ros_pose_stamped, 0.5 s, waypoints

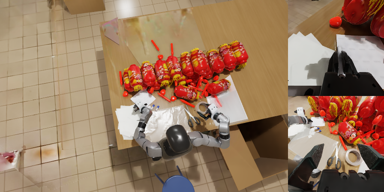R 165 -277 234, 73 32 -60, 37 -93 -4, 82. L 392 149 27, 70 35 -63, 44 -90 -1, 8. Camera 46 196 1346, 28 -9 -95, -30 -95 0
right_pose: {position: {x: 0.1653, y: -0.2773, z: 0.2341}, orientation: {x: -0.880, y: -0.163, z: -0.435, w: 0.102}}
right_gripper: {position: 0.0822}
left_pose: {position: {x: 0.3920, y: 0.1486, z: 0.0266}, orientation: {x: -0.879, y: -0.202, z: -0.420, w: 0.100}}
left_gripper: {position: 0.0077}

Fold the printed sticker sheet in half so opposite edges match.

right_pose: {position: {x: 0.1653, y: -0.2772, z: 0.2342}, orientation: {x: -0.880, y: -0.163, z: -0.435, w: 0.102}}
left_pose: {position: {x: 0.3902, y: 0.1592, z: 0.0879}, orientation: {x: -0.880, y: -0.202, z: -0.419, w: 0.098}}
left_gripper: {position: 0.0000}
